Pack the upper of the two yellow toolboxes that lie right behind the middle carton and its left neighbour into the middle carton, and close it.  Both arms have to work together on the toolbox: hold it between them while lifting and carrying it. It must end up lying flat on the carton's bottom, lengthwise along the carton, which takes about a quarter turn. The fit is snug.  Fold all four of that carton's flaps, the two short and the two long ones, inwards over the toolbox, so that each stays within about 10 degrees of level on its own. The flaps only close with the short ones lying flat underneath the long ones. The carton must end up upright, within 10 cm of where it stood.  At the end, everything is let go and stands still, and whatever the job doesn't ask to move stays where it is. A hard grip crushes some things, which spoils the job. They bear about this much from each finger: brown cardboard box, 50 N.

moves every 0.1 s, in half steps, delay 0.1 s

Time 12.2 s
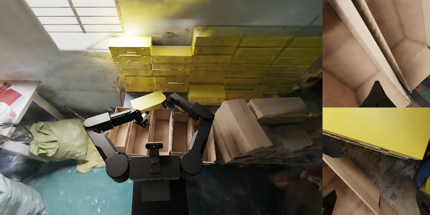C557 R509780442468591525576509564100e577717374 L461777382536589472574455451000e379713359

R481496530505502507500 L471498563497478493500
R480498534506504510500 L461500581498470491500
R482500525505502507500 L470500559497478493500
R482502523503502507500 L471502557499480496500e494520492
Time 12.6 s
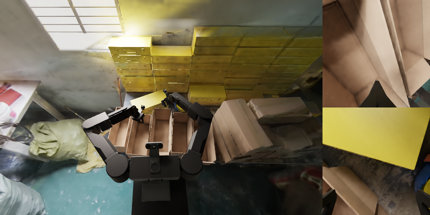C557 R509780447465589528577511563100e575718375 L456777393543587475577450461000e377714357

R477498528505502507500 L470500561497478493500e495522495
R478498534504504509500 L462502577498472491500
R478498524503502507500 L468500558499478496500
R482500527503504505500 L467498556501478496500
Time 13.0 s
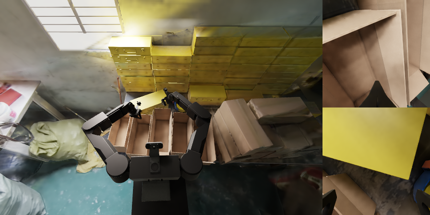C557 R509780451462587531578512561100e573720376 L451777403550584481580446472000e376717357

R477498530505504507500 L465498562499478496500
R472498533504504509500 L456500576499472496500
R477500521503502507500 L471500557499480496500e505522503
R478500524503502507500 L472502551498482498500e507524504
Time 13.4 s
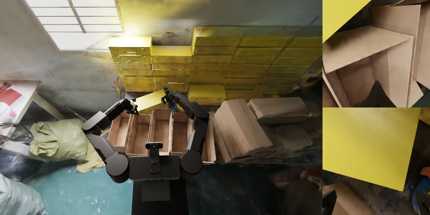C557 R508780456460585535579513559100e570721377 L444776414554583489582445483000e376718356

R477498528502504509500 L473506557498480498500
R472498533504506511500 L465502572498476498500
R473498520502502509500 L475496554498482498500
R475504519501502506500 L472498551498484502500
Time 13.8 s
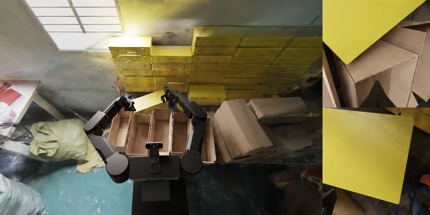C557 R506781461457582538580516557100e566722378 L437777424556582495582443494000e377721357

R474504525502504509500 L467498556497482505500
R471506528504506509500 L459496571496478507500
R473504518503504507500 L471490553499486506500
R478508514501502506500 L469492554500486508500
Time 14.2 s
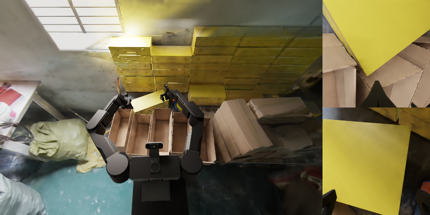C557 R505782465455579541581518555100e562723379 L430779432555584498583445506000e380721360

R476512515502502509500 L460506557497484512500
R475516519502504509500 L459514564495480513500
R475520511 L469520556495484511500
R478516505 L481522545498488508500
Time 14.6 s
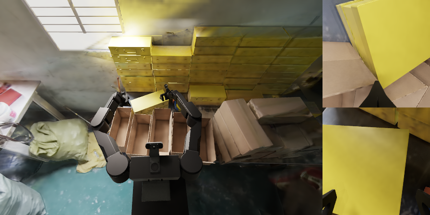C557 R504785468453577543582520554100e559725380 L423783440550587500586451516000e387721365

R481512504 L488522534499490506500
R479512501 L490522524499492506500
R477508501502500502500e487514501 L494512517499494504500
R478508499e490514500 L502514509
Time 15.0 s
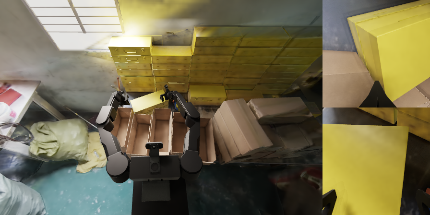C557 R504787469453576544582520553100e557727380 L420787446547588502586454521000e394722369

R476508497 L507518506
R476506497 L511522505
R478504499 L511522505
R478506497 L509520506
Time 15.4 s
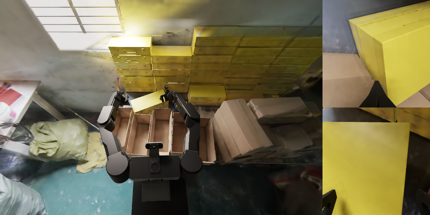C557 R504789469452576544582521553100e557729380 L420789447547588502586454522000e396723370

R478508497 L507518506
R478506497 L507518504
R478502499 L508512502
R480500499 L507508504
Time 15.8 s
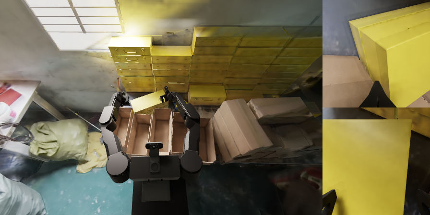C557 R504791468452576544582522553100e557730380 L421792447547588502586454522000e398724371

R480498499 L507504504
R480498499 L507502504
R480500499 L508502502
R482498500 L508502502
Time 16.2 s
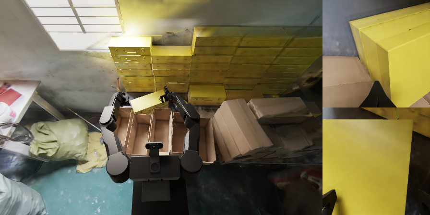C557 R503791468452576544582521553100e556730380 L421792447547588502586454522000e398724371

R492498500 L506502501
hold
hold
hold
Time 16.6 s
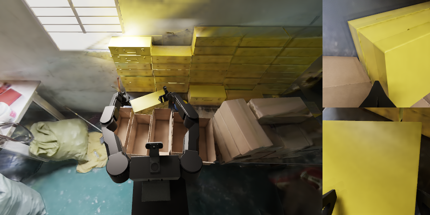C557 R501791468451576544582521554100e555730380 L422792447547588502586454522000e399725372

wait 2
R492500500 L507502506
R485502501 L512504509
R474500496500498502500 L519502506
R467498490499494504500 L518498504
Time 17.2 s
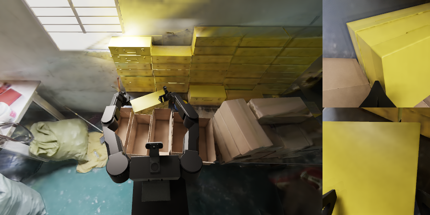C557 R500791468452576544582521553100e554730380 L423793448546589502586454522000e401725372

R458494486499492504500 L526494502500506498500
R443492481501488506500 L538488503503508497500
R427486477499486506500 L554484506506510493500
R413482470498482508500 L566478507508514492500
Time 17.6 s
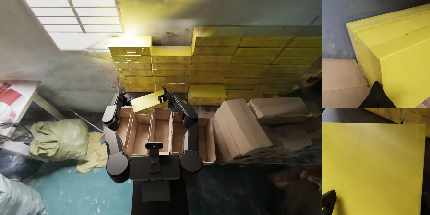C557 R500791468451575544582522553100e553730380 L423793449546589502586455523000e402725373

R416480471495482503500 L571478512512516491500
R417478467490484500500 L578478518517518488500
R422476466486490499500 L583480523524520487500
R426476463484492498500 L585478530526518485500
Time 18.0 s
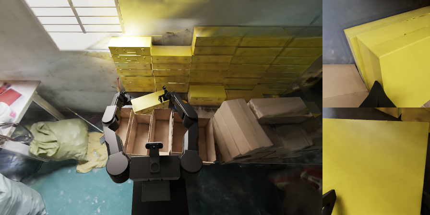C557 R501791468456580540584521550101e553729381 L424793451546589508587454518000e402725373

R428478457482494498500 L587480532527518488500
R428476455480494497500 L588480539529516490500
R427476452480494499500 L588480539528516492500
R426476454480496499500 L590482537528518494500
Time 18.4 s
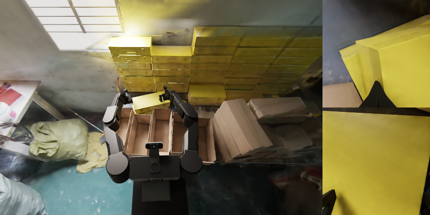C557 R504791464466589531590521537101e553727381 L426793458546586522587452506000e403726373

R422478455480496499500 L587482532528518496500
R418476457481496502500 L583482531527516498500
R410476461485494503500e464496506 L579484524523516499500
R410476463487490505500 L578484518519516498500
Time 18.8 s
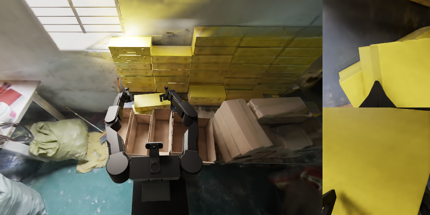C557 R507791459474594520595521523101e552725381 L429793465543583536590456496000e406727374

R408478471492488508500 L576488509513514497500
R411480476496486509500 L577490503507516495500
R428484482498488508500 L564494498503514497500
R443488487499490506500 L546498498501508496500
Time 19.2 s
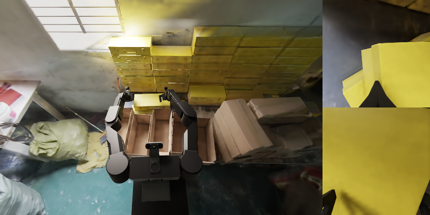C557 R506791457476596515596521519101e550725382 L428793467540582541591459493000e406727374

R455492490499492504500 L531500497500506498500
R467494492499494504500 L521500497500504498500
R475496492499496504500 L511500498500502498500
R481496494500498502500 L505502497
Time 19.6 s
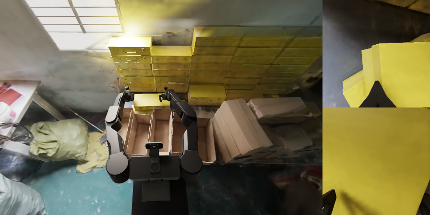C557 R506791457476596515596521519101e550725382 L428793468540582542591459493000e407727374

R485496494 L498502498498500500500
R490496498 L492502498
R494498499500498502500 L490502498500498500500
R502498500 L486502499e489506495
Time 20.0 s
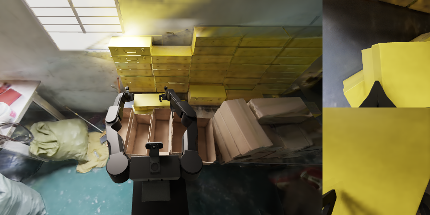C557 R506790457476596515596521519100e550725382 L428793467540582541591459493000e407727374

R506498501498502500500 L482502498500498500500
R508498502 L492500498
L490502498
L492502498
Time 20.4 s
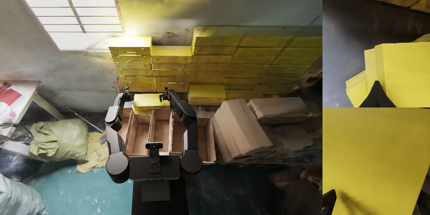C557 R507791458476596515596521518100e550725382 L427793468539582542592461493000e406728374

R496498499 L492502498
L493502496
R498498500 L495502497
R498498500 L497502497
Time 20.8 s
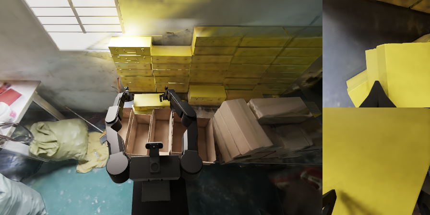C557 R507791458476596515596521518100e550725382 L426793468539582542592460493000e406728374

L494500499
R498496500 L494498499
R498496500
hold
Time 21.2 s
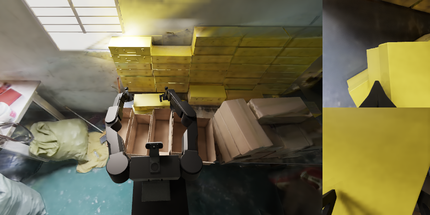C557 R507791458476596514596521517100e550725382 L425794467539582542592460494000e406728374

L506500501
L506500501
L504500501
hold
hold
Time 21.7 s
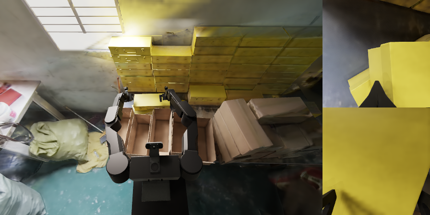C557 R507791458476596514596521518100e550725382 L425793467539582542591460494000e405728374

hold
hold
R506502501508496510500 L495506485494504499500
R507504504515490522500 L493514468489510495500
R519510498517488526500 L493520457489516493500
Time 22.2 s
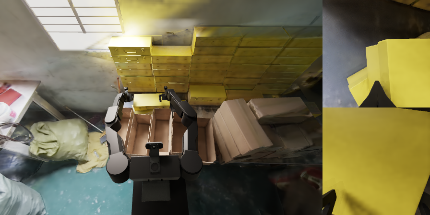C557 R505789458471594518594524522100e552725381 L426794465541583539591459493000e405728373

R526522494513492524500 L485524458489514493500
R518520492505496515500 L488516473493508496500
R514516493505496513500 L498512481495506497500
R511510496511494517500 L503508480495508495500
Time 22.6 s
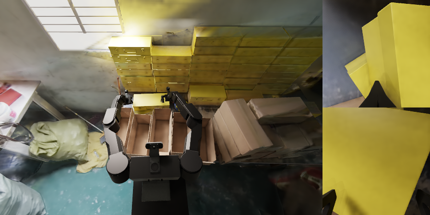C557 R507790458457587524588535531100e562730378 L425798459547583529588454488000e402730372

R522516493509496516500 L499512477495506495500
R528520494502500509500 L493512484
R520516494504498509500 L496510491498502498500
R513512497509496514500 L503510495
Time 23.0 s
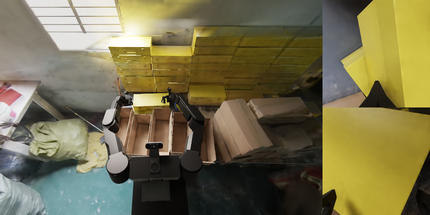C557 R508790458448581527583540538100e566732377 L426799455551582525586451486000e400732371

R524520495507498514500 L501512496
R526530496501502506500 L499518496
R515526499 L502518498
R508518502 L500516500
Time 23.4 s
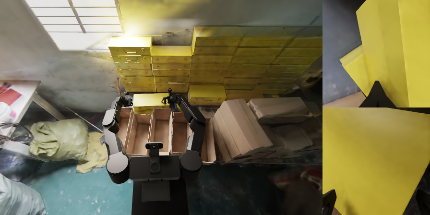C557 R508792457442576529579544543100e568735375 L426801455551582525586451486000e400733371

R506516499 L506510499
R507516497 L508506500
R507516497 L506502501
R507516497 L504504501
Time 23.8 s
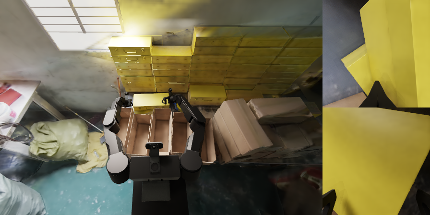C557 R509792458442576530579544542100e568735375 L425802455551582525586451486000e401733371

R507516497 L506502501
R505514497 L504502501
R502504500
hold
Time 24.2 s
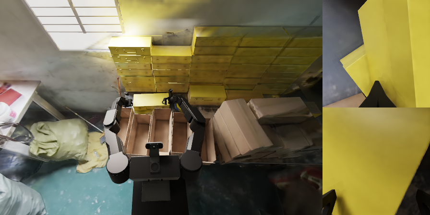C557 R509794457442576529580544541100e568736375 L426803455551582525586450486000e402734371

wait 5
R487502501 L504502499
R475504502 L509504498
R467502499500496502500 L515502497500504500500
R466498494500494502500 L521502497498506498500
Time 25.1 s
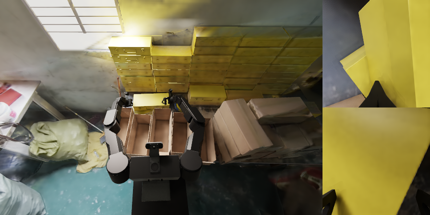C557 R508794458442576530580545541100e567736375 L426803455551582526586450487000e402734371

R469494493502494502500 L533496499501506496500
R458490488501492504500 L547494501501508496500
R439486482501488506500 L564488498503514495500
R418482475503482507500 L584484499504518491500
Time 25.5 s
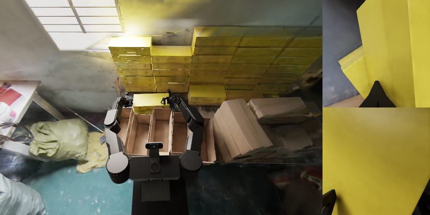C557 R506794458442576529579545541100e566736376 L427803455551582525586450487000e403734371

R406476472504480509500 L597478498504520491500
R394468470504478511500 L609474500507522489500
R396460470504478511500 L609464500509524488500
R398450470506478510500 L607456500511526486500
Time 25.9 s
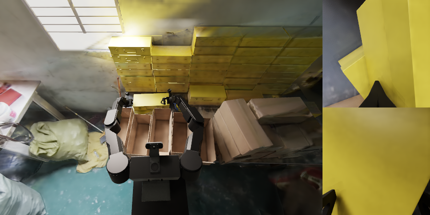C557 R506794458442576529579545541101e566736376 L427803455551582525586450487000e402734371

R398432469508476510500 L607436500514530483500
R401414467508474510500 L605420497519534480500
R408388471510476510500 L602396501524536477500
R414372474512478511500e507472504 L598378502527536473500
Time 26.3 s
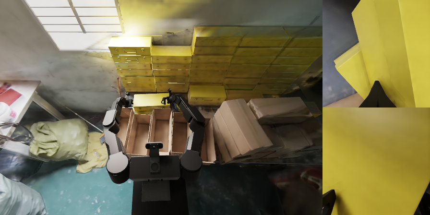C557 R508791457444578528581544539101e568735375 L428801453555580524583449479000e400734370

R415366468512476511500e510472502 L596362501531538472500
R411400469512476511500 L590380508528530478500
R411402465510474509500 L589374506528532478500
R414398454509474506500 L587366489532540475500
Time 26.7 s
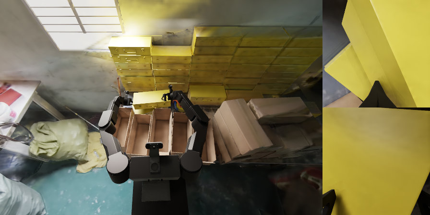C557 R509778456444578528581544540101e573730374 L430791451564573524576444465000e393732367

R413408458510474509500 L586380493528532478500
R412400453510472509500 L577372487528532478500
R413402441508470508500 L574368464532540477500
R413388431510466509500 L568356446537546472500e454492469
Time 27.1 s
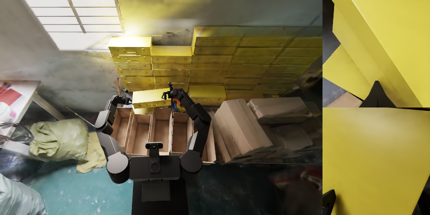C557 R509768453444579527580543542101e576726374 L430781448573565522566443451000e387730364

R410398428511464507500 L566372435533544473500e456502467
R410418428511464507500 L567400431529540472500
R409438430509466506500e491498504 L569428430523538479500
R410450426508462508500e491504504 L568440427523534481500
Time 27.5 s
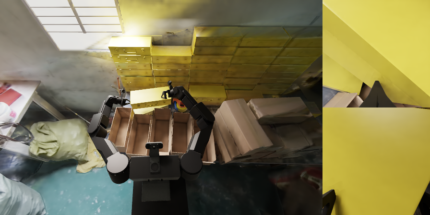C557 R507756447443579523577542549101e581722372 L429767437583554516549445432000e377730356

R409456424510460509500 L567438421525536479500
R410464420508460508500 L566440419524536477500
R412470420506458508500 L568446419522534476500
R414476417506456508500 L569448415522532474500e482528469
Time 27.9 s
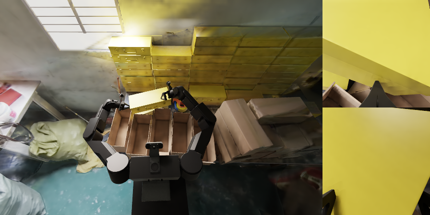C557 R506753442441578519572540557102e583722371 L429765424588547509536449422000e371733348

R416480419506456508500 L566450417522532476500e486530472
R420482418505456507500 L568452417524530477500
R424484419504456509500 L568450419524528477500
R423484423506458510500 L562450426522526476500
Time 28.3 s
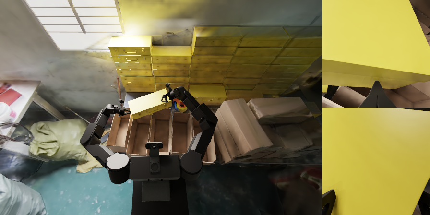C557 R506752436439578513564539566102e585722369 L432766410592539502521453414000e366738340

R427486424505458507500e488490508 L562454426521524478500
R432486421505456507500e488486508 L562454426522520476500
R433484427505458505500 L560452434518518477500
R434482430505458505500 L562452436518516477500
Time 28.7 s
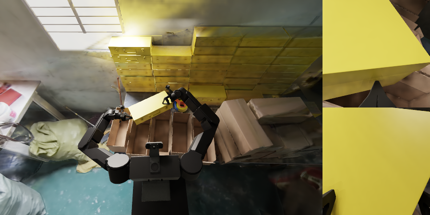C557 R508753431438578506556539573102e587721368 L437766396595531495509459409000e363742333

R436480428505456507500 L562452436521512478500
R435482434503460507500 L556452443518510477500
R437486436503462507500e483480512 L558454445517508479500
R441486435503458507500e483474512 L559456448521502478500
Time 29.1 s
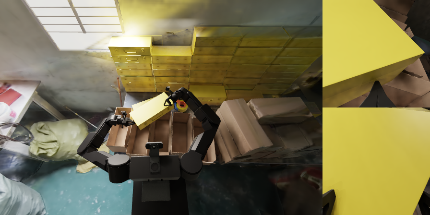C557 R510753428438578499547538579102e589720367 L443766384597524493501466406000e361747327

R443486436503462505500 L553454457517502479500
R442488440503462507500 L555456457517500479500
R450492439503460505500 L561458459521494480500
R447492443501466506500e481478512 L555458465515494479500
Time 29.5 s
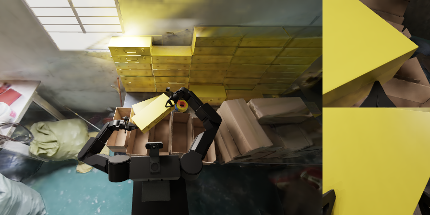C557 R512753425439579493538537585102e589717367 L450767375598519496501474404000e361753319

R447492443501466506500e480470514 L559456464517494481500
R458492443502462500500 L559458475519484482500
R451492444501466504500 L548456480515488481500
R447500445499466506500 L549460476516486483500
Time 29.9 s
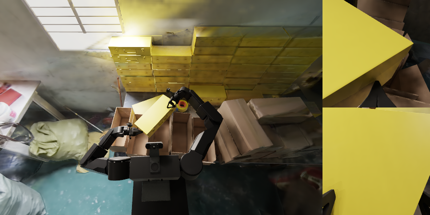C557 R514752422441580488530536589102e589712367 L460767365599512501503480402000e363762310

R453502446499464504500e474478517 L550464481520478486500
R447500447499466506500e471472518 L540464485512484484500
R447498447500464500500 L544462487514482485500
R448494451502464502500 L545466494517472488500
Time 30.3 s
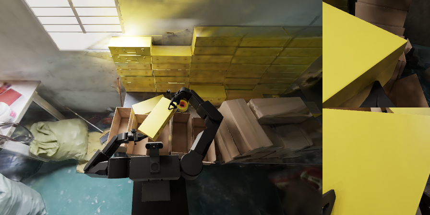C557 R516754420443580483522535591102e588709368 L469767357599507509510486401000e368771301

R439498451499466506500 L535468492509480486500
R434500450499466506500e458478523 L535466490509480488500
R441504452499464504500e455472525 L538470496514472493500
R444506448498460498500 L548472488509466488500
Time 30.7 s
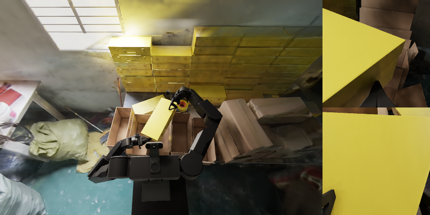C557 R515753419445580479514534593102e585707369 L478767351598504520521490403000e374779292

R432506449498458502500 L544466486509466488500
R425510450497460503500 L537468490507466489500
R427512452497462503500e436478528 L532468495503468488500
R438512455495470503500e446470522 L515470507502478490500
